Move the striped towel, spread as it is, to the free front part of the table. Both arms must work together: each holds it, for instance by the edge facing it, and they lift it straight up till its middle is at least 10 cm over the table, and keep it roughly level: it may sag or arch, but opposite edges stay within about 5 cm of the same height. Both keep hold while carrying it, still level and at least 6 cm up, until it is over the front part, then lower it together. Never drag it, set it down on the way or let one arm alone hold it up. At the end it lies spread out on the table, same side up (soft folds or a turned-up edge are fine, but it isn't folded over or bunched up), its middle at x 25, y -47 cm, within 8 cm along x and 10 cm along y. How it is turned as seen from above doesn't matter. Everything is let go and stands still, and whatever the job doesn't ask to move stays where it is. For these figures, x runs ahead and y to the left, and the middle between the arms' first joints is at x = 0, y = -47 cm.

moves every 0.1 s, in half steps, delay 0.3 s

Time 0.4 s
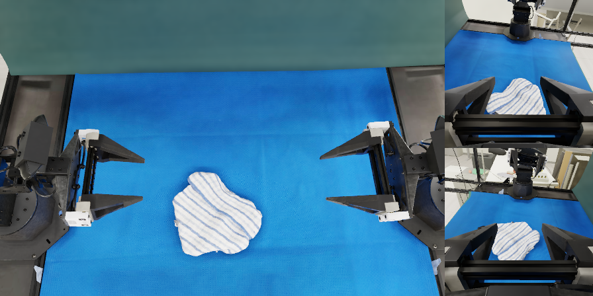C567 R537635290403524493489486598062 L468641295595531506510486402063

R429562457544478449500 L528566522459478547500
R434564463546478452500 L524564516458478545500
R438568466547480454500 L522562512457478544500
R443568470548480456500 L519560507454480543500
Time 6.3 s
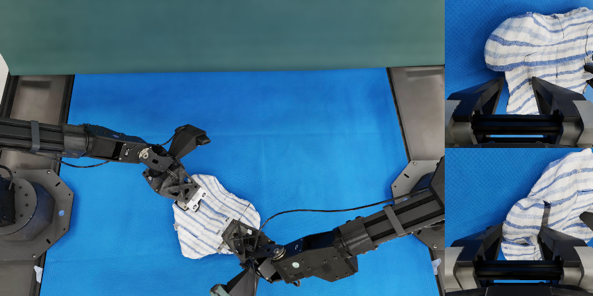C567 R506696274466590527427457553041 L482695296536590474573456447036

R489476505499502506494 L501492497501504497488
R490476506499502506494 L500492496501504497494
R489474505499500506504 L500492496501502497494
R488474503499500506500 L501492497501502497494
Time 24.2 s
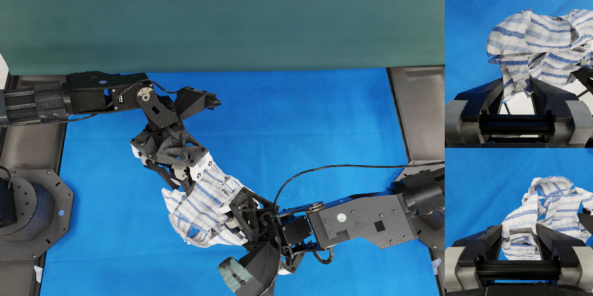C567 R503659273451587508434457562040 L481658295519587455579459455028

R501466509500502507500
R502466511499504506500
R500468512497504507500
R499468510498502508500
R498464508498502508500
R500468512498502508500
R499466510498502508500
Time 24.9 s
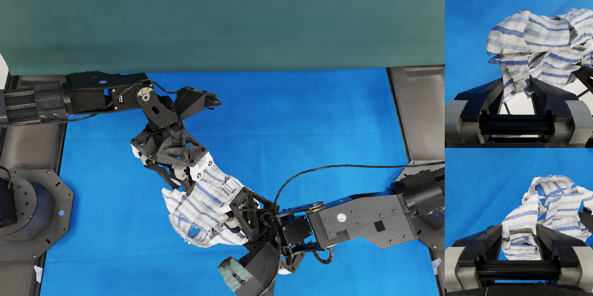C567 R504659273451587508434457562040 L481658295519587455579459455028

R499464510498502508500
R499466510498502508500
R499466510498502508500
R509466532499494506500 L503498517500492500500
R514464557498486508500 L506498532500484500500
R522466581498482508500 L508500547500476500500
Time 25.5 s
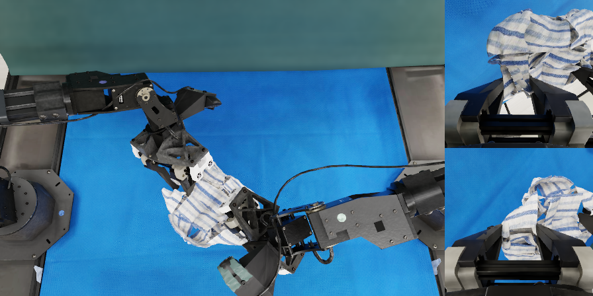C567 R503659273451587508435457562040 L481658295519587455579459455028

R524466591496480509500 L510500553501472497500
R525468588495480508500 L511500555501472497500
R525470588495480508500 L511498552500474500500
R524470584495480508500 L510500550500474500500
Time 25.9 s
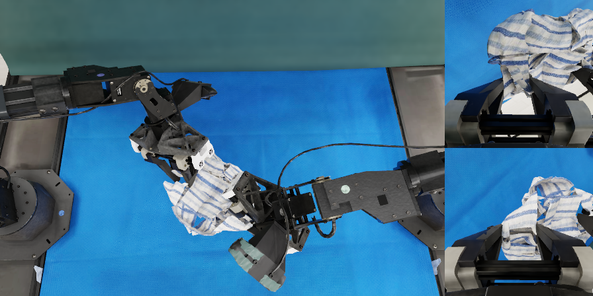C567 R507658283450587502426457552040 L482658302525587458584459465028

R524470584495480508500 L513500551500474500500
R524472587497480507500 L514500553502474499500
R524472587497480507500 L514500553500474500500
R526474583497480507500 L513498551502474499500
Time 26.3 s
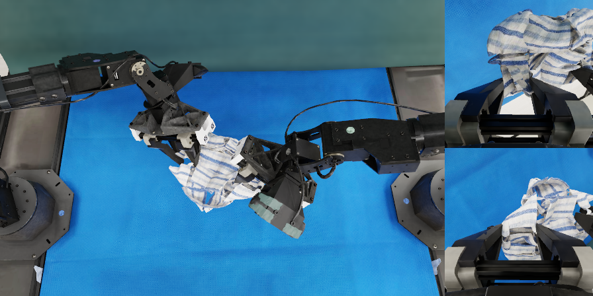C567 R510658297451587492419457540040 L484658311532587462589459480028

R524474584497478507500 L513502551500474500500
R521476586497478507500 L515502550502474499500
R515476588497480507500 L515502550502474499500
R513480589499480506500 L517504550502474499500
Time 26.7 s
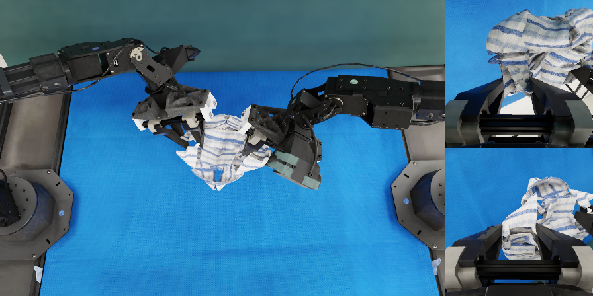C567 R515657311453587484413458526040 L486658320538587468591459495028

R514482586499478506500 L517506550502474499500
R515484588499478506500 L516510551500474500500
R513492584500478507500 L518514548502476499500
R512502582500478507500 L518524548502476499500
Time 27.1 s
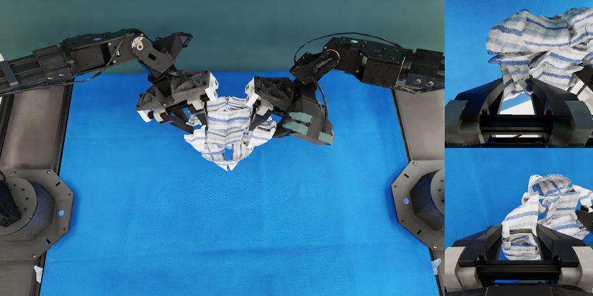C567 R519658325456587476410458513040 L489659329543587475591459511027

R510506576500480507500 L518528543502478499500
R505524561500488504500 L513544536502484499500
R500540545501492506500 L508560528502490499500
R498544534501494506500 L506568520
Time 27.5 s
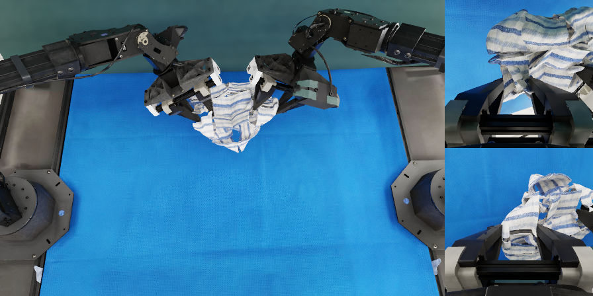C567 R522663339460586468409458499040 L491663338546587481588459525027

R497546525501498506500 L499576510
R497552518 L493580504
R497550521 L490576511
R496544531501504506500 L488568519
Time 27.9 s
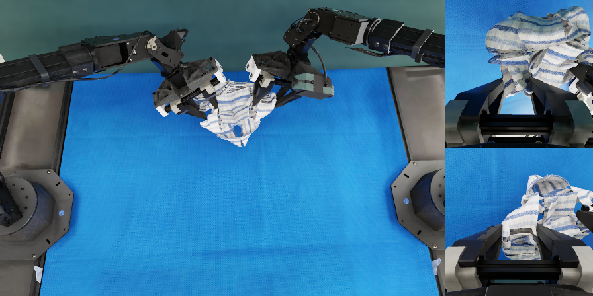C567 R522674345462586466410458495040 L493673343548587485586458529027

R497536540514504508500 L485558528512500504500
R497528544524502508500 L483550529524500504500
R497510533521502508500 L486536516522502505500
R499504524520502506500 L488532507520504506500
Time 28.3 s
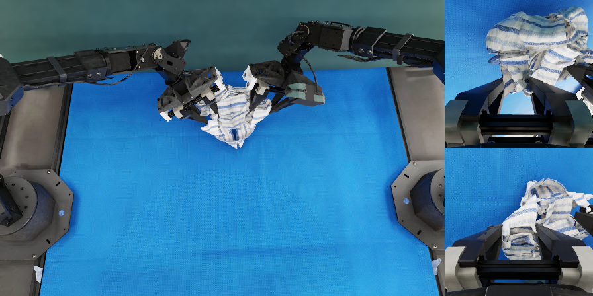C567 R521685349461586468410457494040 L492684347548587487586457529027

R498504523520500506500 L490530506520504506500
R497506518520498506500 L492530503518504505500
R496498509513498506500 L493522497512504504500
R496494505513500506500 L495520492512504504500
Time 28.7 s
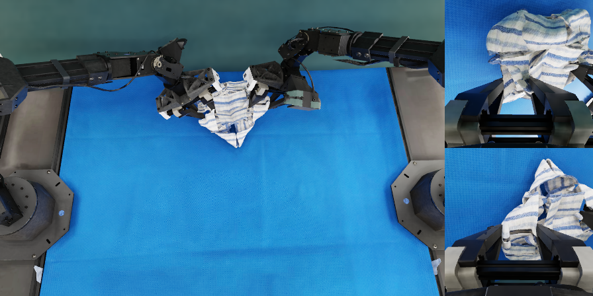C567 R521690355459589480411456490040 L490689352546589499586455523027

R496496505513500506500 L495522492512504504500
R495496503515498505500 L495522492512504504500
R497492502512498504500 L495520492509504504500
R493490497508498505500 L495520489505504504504
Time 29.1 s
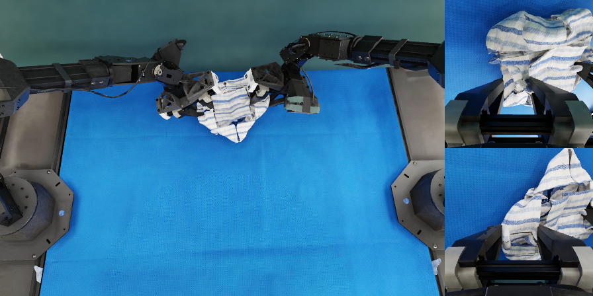C567 R521694357458590487411456486040 L490691354545589506587455520027

R495492496503498505500 L494524487
R494490494 L495520484
R496488493 L495516484
R496486493 L498512485
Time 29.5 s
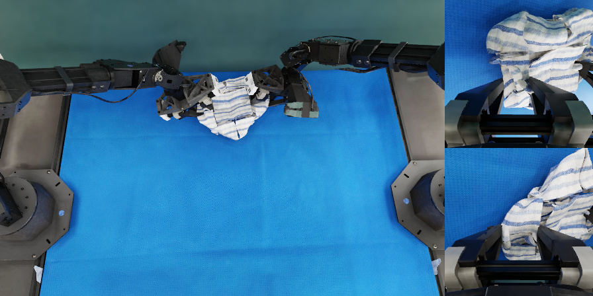C567 R522695358457590491412456483040 L489693355545589509587454519027

R496486493 L497512483
R495486492 L497512483
R495488492 L497512483
R496488493 L497510483
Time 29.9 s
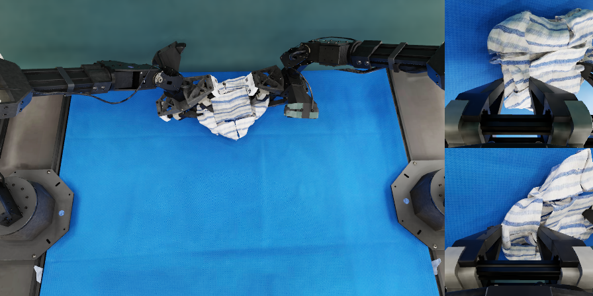C567 R521696358457590492412456483040 L489694355544589509587455519026

R497488495 L497512483
R496488493 L498510485
R496488493 L495512484
R497488495 L498510485
R496486493 L498510485501504502504
R497486495 L498510485
R496486498 L499508487
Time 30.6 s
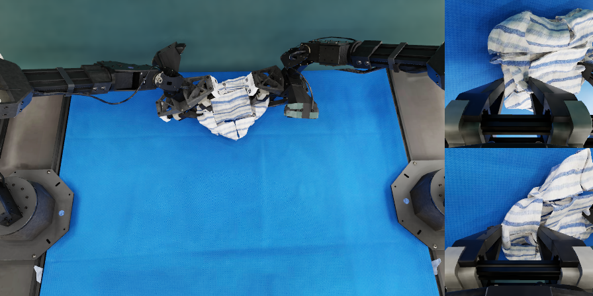C567 R521696358457590491412456483040 L489694355544589510587455519026

R496488498 L498508485
R496488498 L498508485
R496488498 L499506487
R495488496 L499506487
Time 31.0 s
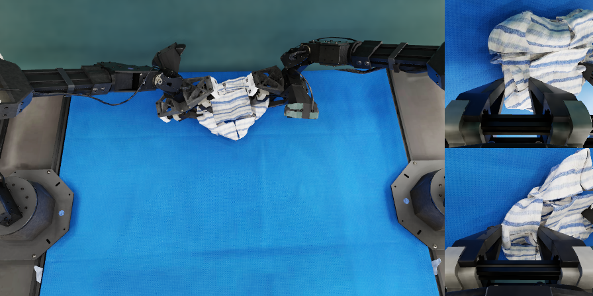C567 R521696358456590491412455484040 L489695355545589510587454518025

R495488496 L499506487
R496490498 L499506487
R496492498 L499506487
R497494499 L498506489
R498494501 L499504491
R498496501 L500502493
L500502493
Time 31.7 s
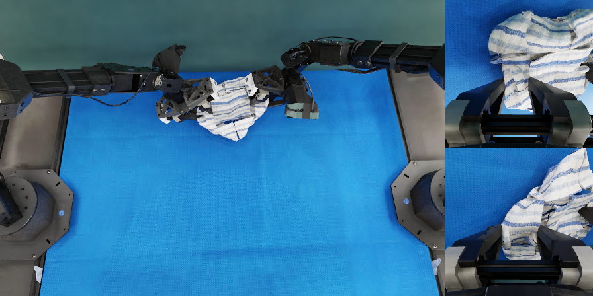C567 R521695357456589491412455483040 L489695354544589510587455518025

L500502493
L499502494
L499500494
R501496502 L501500494
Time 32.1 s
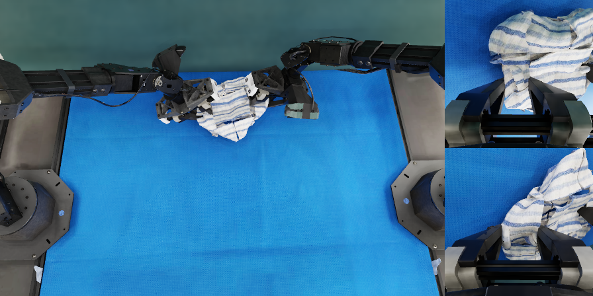C567 R521695357456589491412455483040 L489695354544589510587455518025

R502498503
hold
R500500504
R500500504
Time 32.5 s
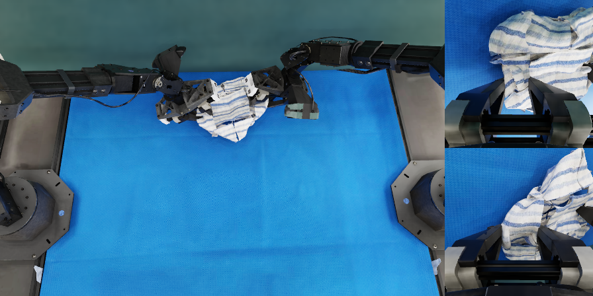C567 R521694357456589491412455483040 L489695353544589510587455517025

R502500503
R500500504
R502502503
R500500504
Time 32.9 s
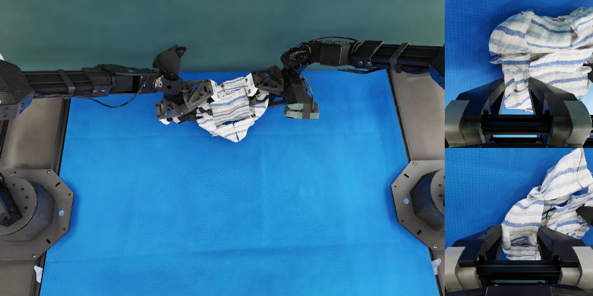C567 R521694357456589491412455483040 L489695353544589510588455517025

hold
R502500503
R500500504
hold
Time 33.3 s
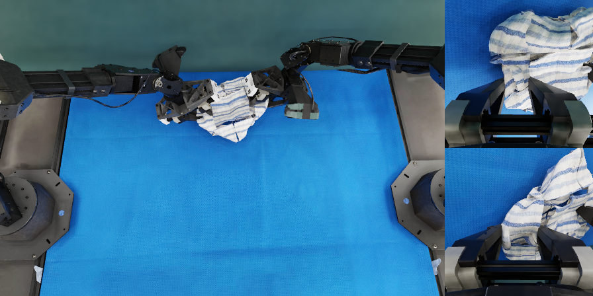C567 R521694357456589491412455483040 L489695353544589510588455517025

R502502503
R500500504
R502500503
hold
R500500504
R502500503
R500500504
R502500503500500500514 L500498500498500501514
R502500503500502500514 L501500497498500501514
R500500504500502500509 L498500501500500500510
R500498504 L504496502
R499498506 L505496504
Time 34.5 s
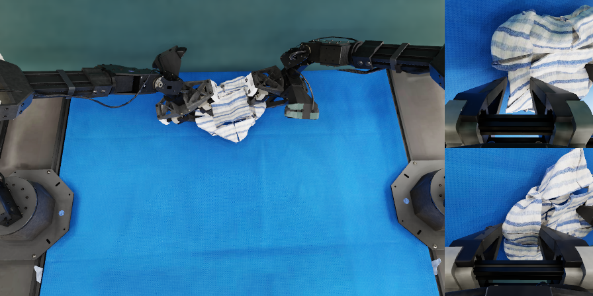C567 R521694357456589491412455483051 L488696353543590508588456517036

R499498506 L505496504
R500500504 L504496502
R509486506 L497482502
R516470507 L487468501
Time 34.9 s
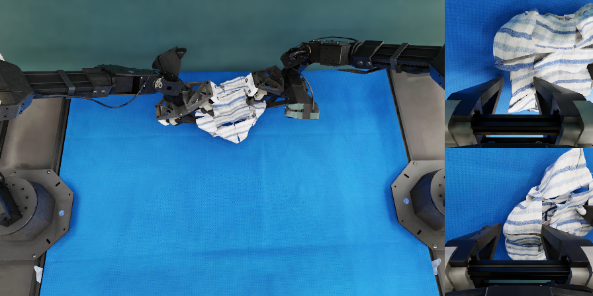C567 R521694357456589491412455483052 L488696352543590508588456517038

R528446511 L475438502
R540428515 L465414505
R549420521502502499509 L460400511502494496522
R552420522502502499509 L457398515502492496522
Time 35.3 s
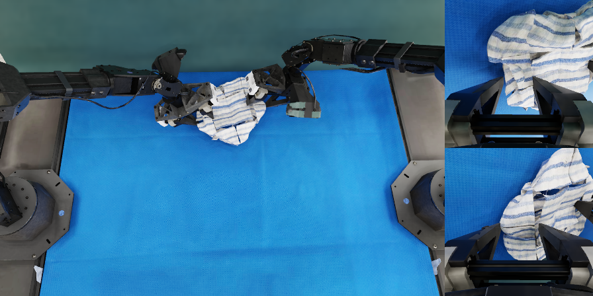C567 R522689356455589490413454482053 L487693350542590507589457515039

R542430518502502499505 L459412521502490496512
R534442516 L463422523502490496500
R521464518 L474450523502492496500
R512482519 L484470524502492496500
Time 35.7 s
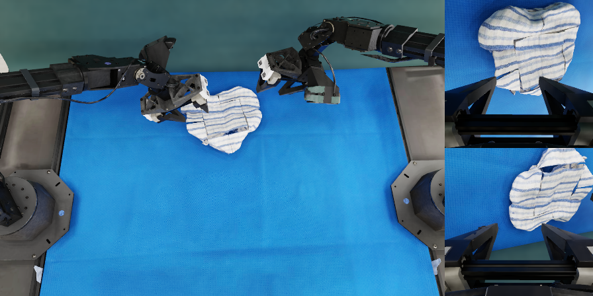C567 R529676357455589490413454482061 L482679347543590506589457514060

R506494517 L492480524502492496500
R503494517 L491482527502490496500
R502494518 L492484524502490496500
R503496512 L491484527502490496500
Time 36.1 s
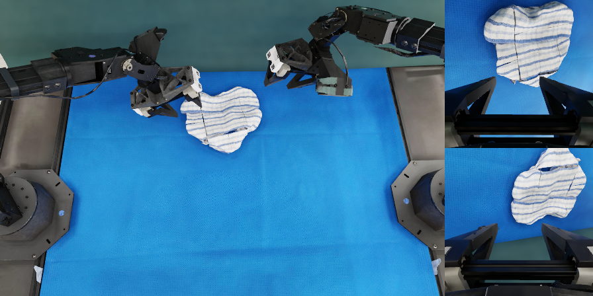C567 R531672357456589490413455482061 L479675347542590506589457513060

R504500510 L493482526502492496500
R504500510 L494484525502492496500
R504500510 L493484526502492496500
R504498510 L494482528501490494500
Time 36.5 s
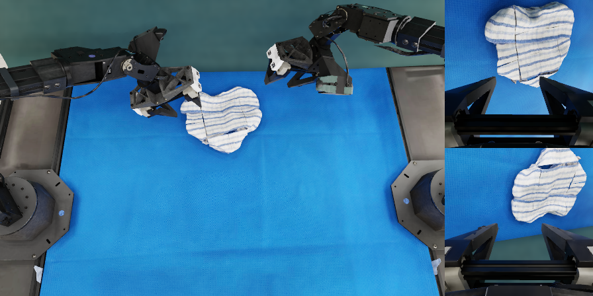C567 R531671358456589491413455482061 L479675347542591506590458514060

R502500511 L495482527504492495500
R502498511 L494482528504492495500
R502498511 L493484526502492496500
R504498510 L494484525501492494500
R504500510 L494482525502492496500
R502500511 L494482528504492495500
R502500511 L494482528504490495500
R504498510 L495482527501490494500
R504500510 L493484526502492496500
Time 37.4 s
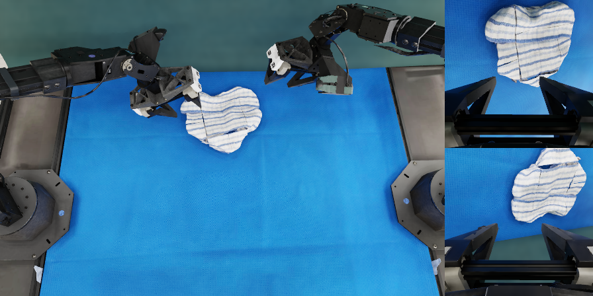C567 R531671358456589491413455482061 L479675347542591506590458514060

R502498511 L493482526502492496500
R502498511 L493484526502492496500
R502498511 L493484526502492496500
R504498510 L494484525502492496500
R502500511 L495482527503492493500
R501498509 L495482527504492495500
R501500506 L494482528504492495500
R500500504 L494484528502490496500
R501500506 L494484525502492496500
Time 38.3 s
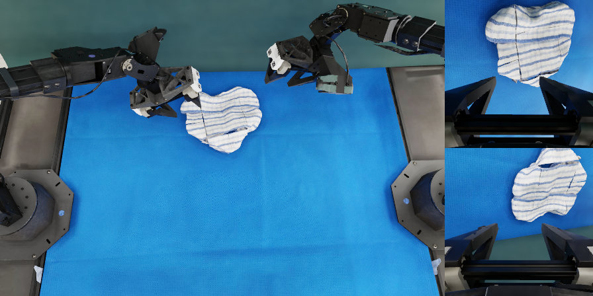C567 R531671359456589491413455482061 L479675347542591506590458514060

R501500506 L494482528503492493500
R501500506 L495482527503492493500
R501500506 L493484526502492496500
R501500506 L493484526502492496500
R501502506 L493484526502492496500
R502502503 L493482526502492496500
R500502504 L494482525502492496500
L494482528504492495500
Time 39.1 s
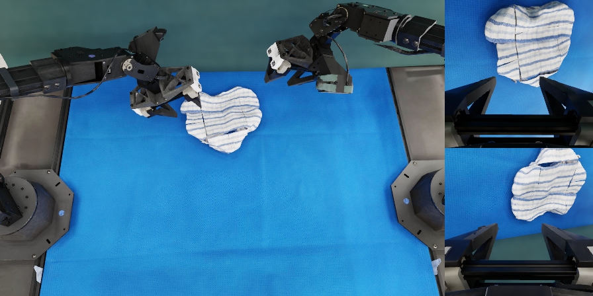C567 R531671359455589491413455482061 L479675347542590506589457514060

L494484528504490495500
L494482528504490495500
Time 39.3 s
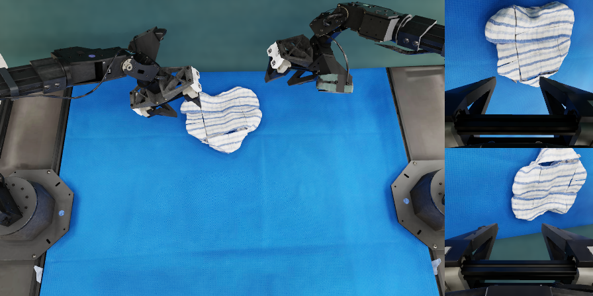C567 R531671359455589491413455482061 L479675347542591506589458514060

done
